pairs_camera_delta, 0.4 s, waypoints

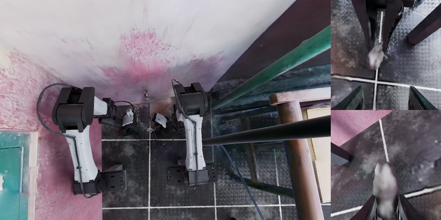R -59 112 974, -82 27 51, 12 -78 61, 23. L -149 98 919, 77 33 54, 5 82 -56, 47. Camera 1132, 3 -16 -99

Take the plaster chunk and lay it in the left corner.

R: position x=-15 y=+2 z=-23 rotation rx=+4.2 ry=-7.9 rz=-6.2 grip=-2 | L: position x=+0 y=-1 z=+0 rotation rx=+0.2 ry=-0.1 rz=+0.1 grip=+1
